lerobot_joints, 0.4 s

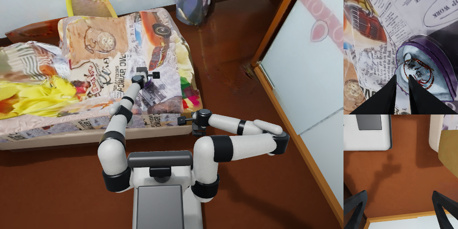R joints -53 73 -74 -142 -6 59 -58, 294 -180 118, -4 0 -100, 100 -2 -4, 89. L joints -47 -1 -31 -35 -49 13 -36, 695 127 66, 59 -2 -80, -80 0 -59, 16. Camera -156 -25 1171, 45 -2 -89, -3 -100 0
{"right_j1.pos": -53.2, "right_j2.pos": 73.1, "right_j3.pos": -74.5, "right_j4.pos": -141.8, "right_j5.pos": -5.9, "right_j6.pos": 59.1, "right_j7.pos": -58.3, "right_grip.pos": 99, "left_j1.pos": -47.4, "left_j2.pos": -0.6, "left_j3.pos": -30.6, "left_j4.pos": -35.4, "left_j5.pos": -48.8, "left_j6.pos": 13.1, "left_j7.pos": -35.9, "left_grip.pos": 18}

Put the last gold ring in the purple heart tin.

{"right_j1.pos": -53.2, "right_j2.pos": 73.1, "right_j3.pos": -74.5, "right_j4.pos": -141.8, "right_j5.pos": -5.9, "right_j6.pos": 59.1, "right_j7.pos": -58.3, "right_grip.pos": 100, "left_j1.pos": -57.6, "left_j2.pos": 10.2, "left_j3.pos": -55.9, "left_j4.pos": -43.7, "left_j5.pos": -24.0, "left_j6.pos": 16.0, "left_j7.pos": -48.5, "left_grip.pos": 34}
